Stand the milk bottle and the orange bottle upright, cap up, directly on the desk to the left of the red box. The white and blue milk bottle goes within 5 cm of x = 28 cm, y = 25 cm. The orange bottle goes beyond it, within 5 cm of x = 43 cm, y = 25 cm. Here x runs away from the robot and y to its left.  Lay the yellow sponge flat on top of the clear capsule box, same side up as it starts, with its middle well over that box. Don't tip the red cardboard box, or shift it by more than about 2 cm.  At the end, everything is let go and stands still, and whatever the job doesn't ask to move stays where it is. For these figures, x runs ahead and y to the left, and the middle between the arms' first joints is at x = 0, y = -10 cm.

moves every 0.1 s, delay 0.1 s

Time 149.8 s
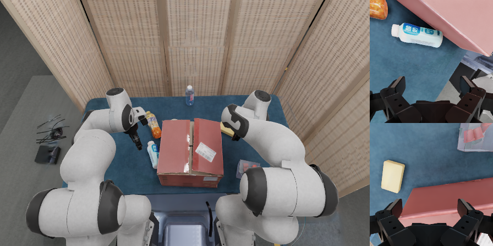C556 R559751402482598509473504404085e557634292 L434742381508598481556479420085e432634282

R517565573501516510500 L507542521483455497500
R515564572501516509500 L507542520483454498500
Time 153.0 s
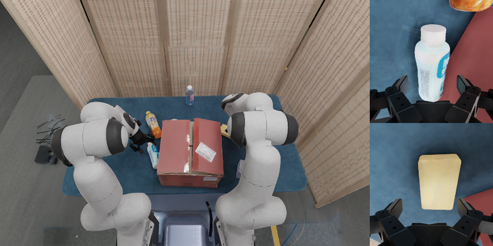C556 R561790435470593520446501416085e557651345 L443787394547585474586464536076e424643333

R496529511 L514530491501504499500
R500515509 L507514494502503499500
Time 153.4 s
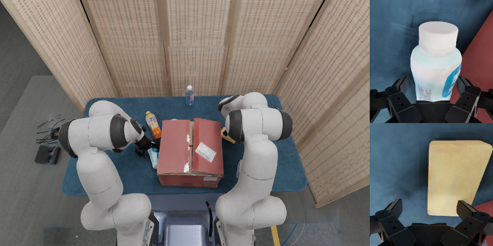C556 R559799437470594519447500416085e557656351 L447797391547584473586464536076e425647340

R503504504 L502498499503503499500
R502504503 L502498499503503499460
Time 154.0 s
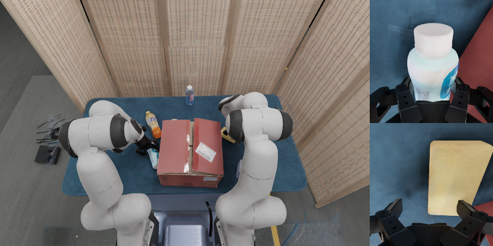C556 R559798438470593519446500416078e558656351 L447797392547584473586463534055e425647340

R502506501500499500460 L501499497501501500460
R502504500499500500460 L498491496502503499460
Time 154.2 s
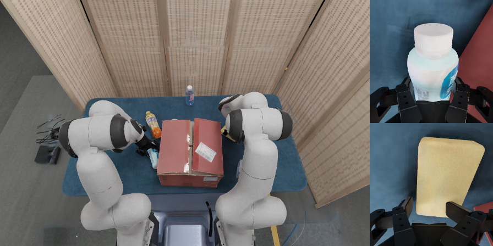C556 R559800438470593519447500415045e558657352 L447797392547584473587462533055e425647340

R501501500499500500460 L494482495504505497490
R500493495499498500467 L485463491509511491490
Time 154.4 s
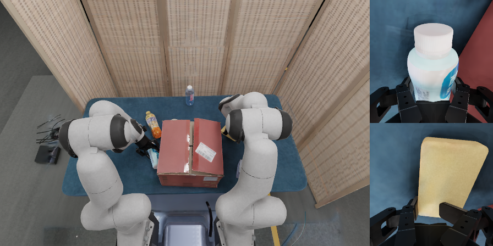C556 R561799440471593521446502416018e558657352 L447796392547584474587461530055e425646339

R500485491498497501483 L476443488513517486490
R505463486498492501495 L469435484517522480490
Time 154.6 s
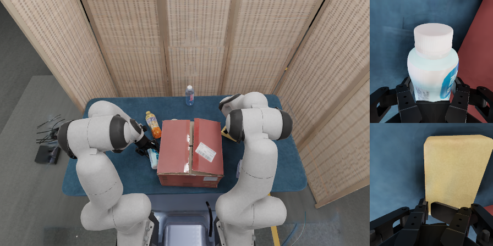C556 R561799440470593521446502416001e558657352 L446793391549583474587455519055e424644336

R511440481498488500500 L465434481519525477490
R517420470499483500500 L467448479521527476490
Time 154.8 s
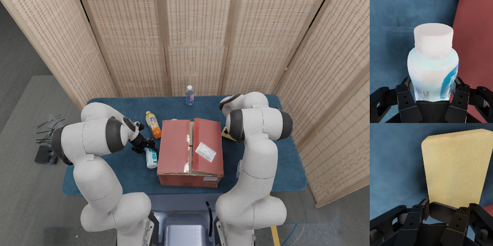C556 R562797439469593518451501413000e559655350 L441783389554580476583444502055e423641330

R519406458499479500500 L471463478521528475490
R518412438499474501500 L476476478521529475490
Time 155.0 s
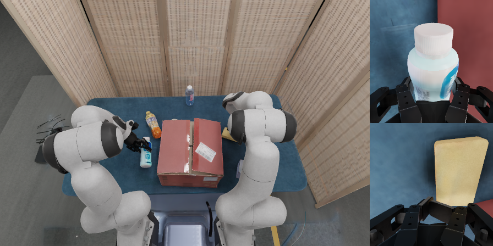C556 R564789439468594516458501409000e559652346 L437778387559577477577438488055e422640326

R517423423499469501500 L479483480520530475490
R515444410499465500500 L479486482520530474490
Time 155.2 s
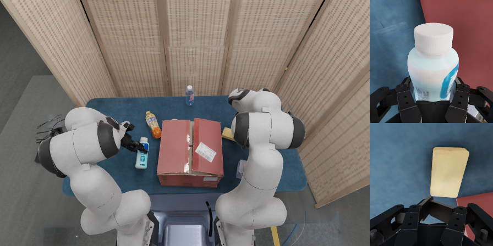C556 R569774431465593510474501403000e561645335 L434775383565572476562431463055e420639324

R514462404499463499500 L477487484519530474490
R511478401499462499500 L473490486519531474490
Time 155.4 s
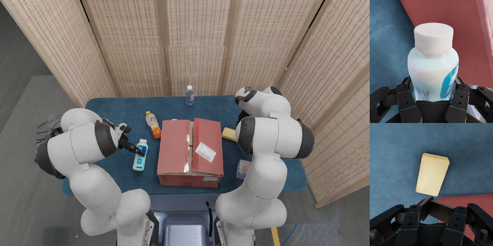C556 R572768420464593503493501400000e561640327 L432773380570566475546430446055e418640325

R509486401499462499500 L469492486518532475490
R508492400499462500500 L466495486518532475490
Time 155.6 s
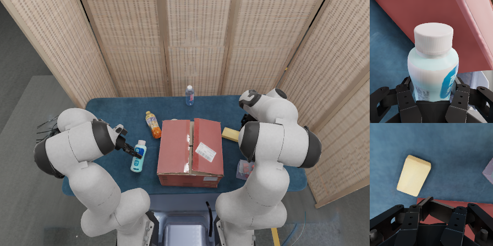C556 R574767407465593496513501401000e562638320 L430772378574561471528433431055e415641327

R508494401499463500500 L465497485518533475490
R507498402500465500500 L464499484518533475490
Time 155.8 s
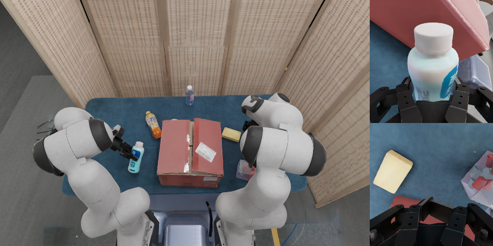C556 R577767395466593488532500405000e562636315 L426772376575556466508440420055e412643330

R506502404500466500500 L463500483517533475490
R503505414500471500500 L463502482517533475490
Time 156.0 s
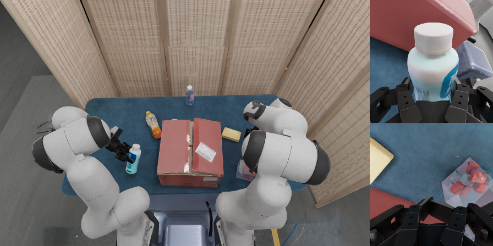C556 R579769383469593482549500413000e561635309 L422772373575552459487451414055e409645333

R501507425500476500500 L462503482517532475490
R498505443501483500500 L462504482517532475490
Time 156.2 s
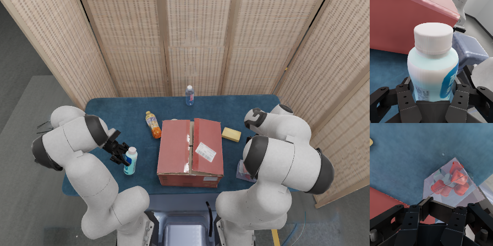C556 R580771372471593477560499420000e561634305 L418774370574549453468464412055e406648336

R498503457502488499500 L462505482516532476490
R498500472502493499500 L466504484513528479490
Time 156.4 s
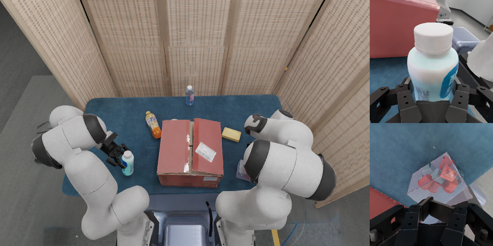C556 R580772367472593475566500424000e561634302 L414775368571546447450479416055e403651338

R498497480502496498500 L469503486510524482490
R498496485 L474501489506518487490
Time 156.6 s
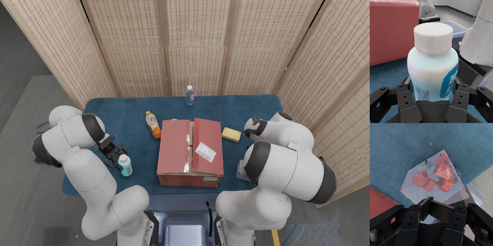C556 R580773365472593475567500426000e561634301 L411777366568545442438492422055e401653340

R499495487 L477499490504514490490
R499495487 L481496492500509494490
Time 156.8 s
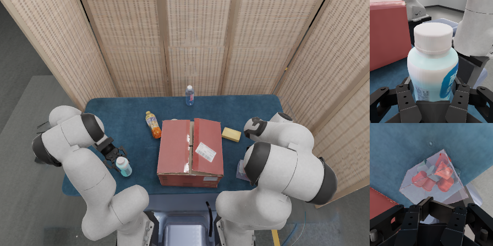C556 R580773365473593475567500426000e561634301 L410778365566544440434498425055e400654341

R498495487 L484493494498506496490
R498495489 L485492495496504498490
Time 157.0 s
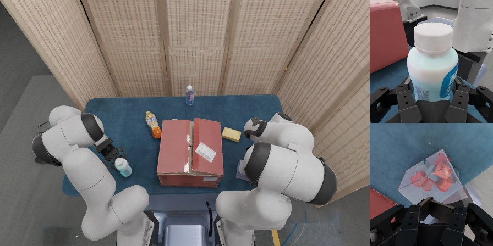C556 R580773363473593474568499427000e560634299 L409779365565544439431502428055e400655342

R498494494 L486492495495503499490
R499494499 L486492494495502499490
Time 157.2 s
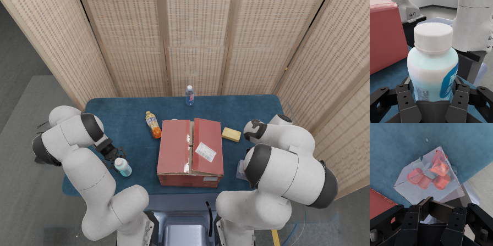C556 R580773361474593475569500427000e560634297 L409779365565544438430503428055e399655342

R499495502 L486493494495502499490
R500498503 L488494496495501499490
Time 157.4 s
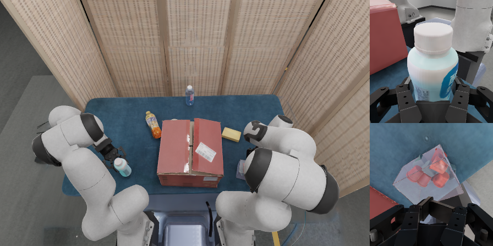C556 R580772361474593476569500427000e560633295 L408778364565543437430502429055e399655342

R500501502 L492496498496501500490
R500502502 L497499499
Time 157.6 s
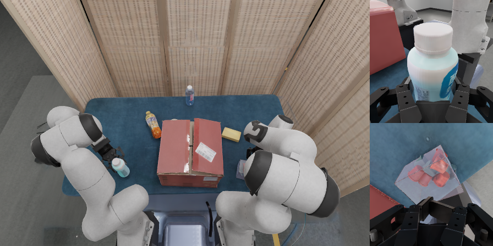C556 R580771361474594477568501427000e559633294 L405777363565541436429502430055e398656342

R500503501
R500503501 L503500500
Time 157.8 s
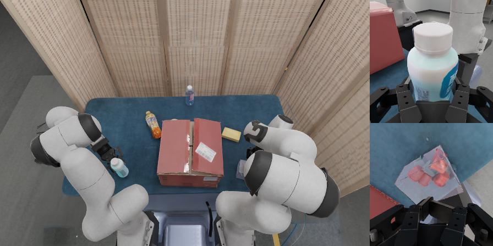C556 R580771361474594477568501427000e559633294 L405777363565540435429501430055e397656342

R500503501 L503499500
R500503501 L501499500
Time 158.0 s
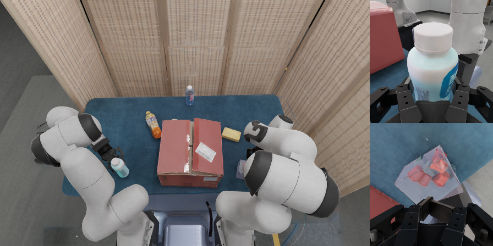C556 R580771361474594477568501427000e559633294 L405777363564540435429501430055e397657342

R500503501
R501503501
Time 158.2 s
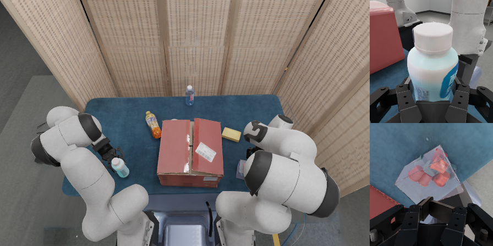C556 R580771361474594477568500427000e559633294 L405777363564540435429500430055e397657342

R501502501
R502501502
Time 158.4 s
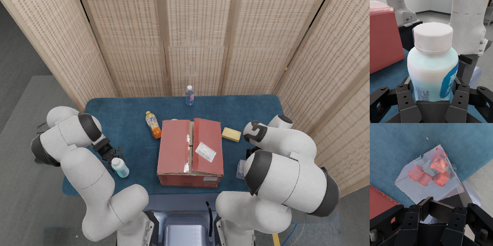C556 R579772361474594476568500427000e559633294 L405777363564540435429500430055e397657342

R502500502
R502499503
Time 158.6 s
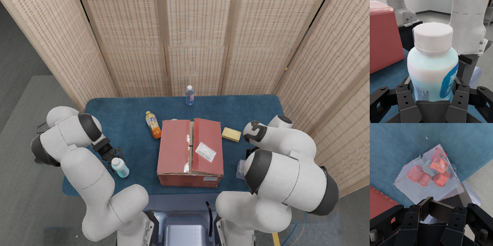C556 R579772361474594476568500427000e560633295 L405777363564540435429500430055e397657342

R501498503
R501498503
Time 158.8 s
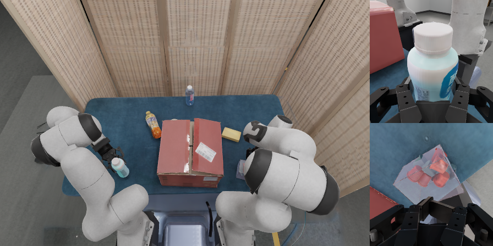C556 R580772361474594476568500427000e560633295 L405777363564540435429500430055e397657342

hold
hold
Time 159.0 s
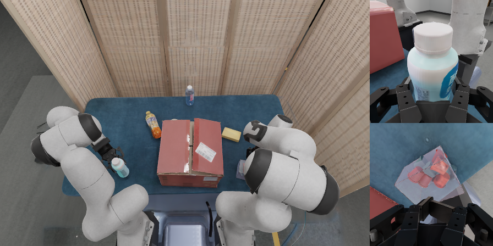C556 R580772362475594476568500427000e560633295 L405777363564540435429500430055e397657342

hold
hold
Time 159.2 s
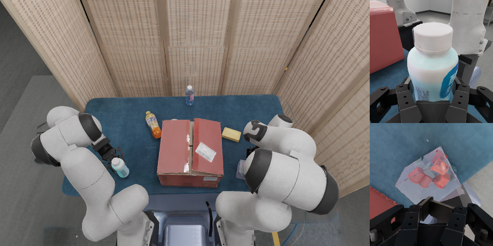C556 R580772362475594476568500427000e560633295 L405777363564540435429500430055e397656342

hold
hold
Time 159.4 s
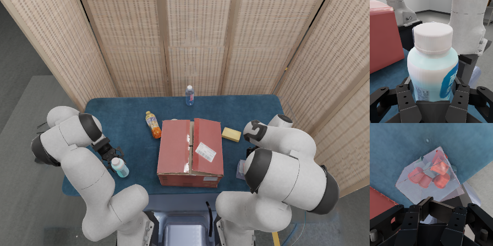C556 R580772362475594476568500427000e560633295 L405777364564541435429499430055e397656342

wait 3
R498500506500504500540 L501504499
R497501513500507500540 L501509500
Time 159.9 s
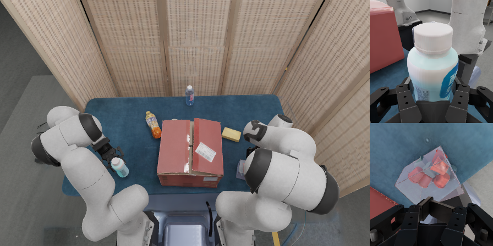C556 R580772362475594476568500427000e560633295 L405777364564541435429499430055e398656342

R494503532500516498540 L500513501
R491506549501524497540 L500517502
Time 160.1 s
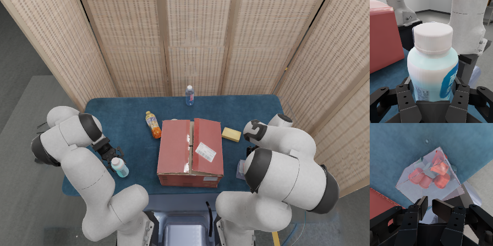C556 R580771364474594477564499423026e560633297 L405777364564541435429499430055e397656342

R489510565502532495540 L500519502
R487513572502535494540 L500519502
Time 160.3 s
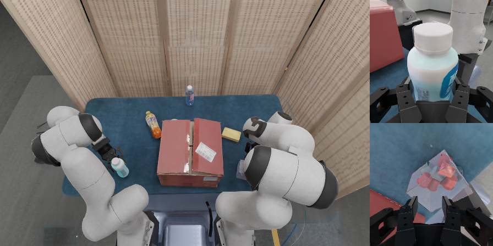C556 R579771370473594480555498417046e560634299 L405778364564541435429499430055e397657342

R487515575501537494533 L500516502
R487515575501538494521 L499514502
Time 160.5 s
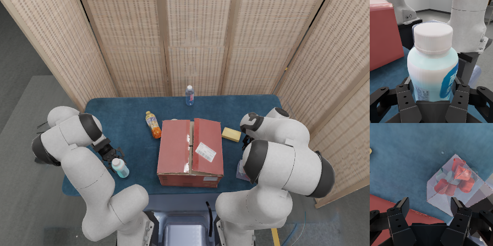C556 R576773383474596487535497406078e560635307 L405780363564541435429499430055e397657343

R489514576501539494507 L499511503501500499530
R490513576502539494500 L498510503501500499530
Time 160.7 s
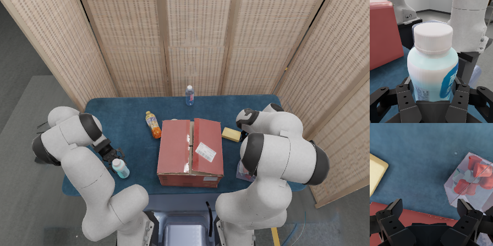C556 R574775393476597492516496401085e560636314 L405780363564541435429499430055e397658343

R490511574502538494500 L498509504501500499530
R490510572503537495500 L499509503501500499524
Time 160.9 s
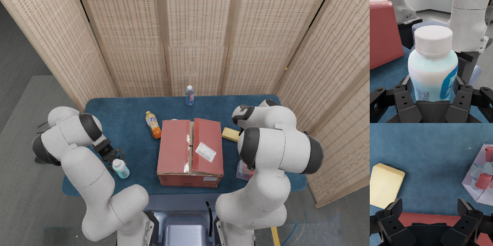C556 R573776404478598497496496400085e560638321 L405780363564541435429499430073e397658344

R491509563503531496500 L499509503501500499512
R493507554503526497500 L499509503
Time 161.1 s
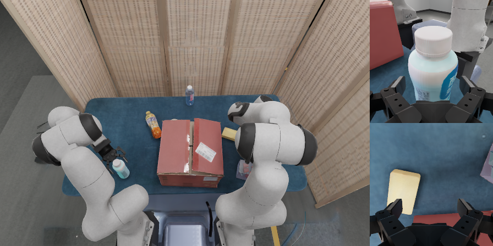C556 R571777411481598500483497401085e559639325 L405780363564541435429499430085e397658344

R496505541503520498500 L495503506
R498503532503516499500 L491496508
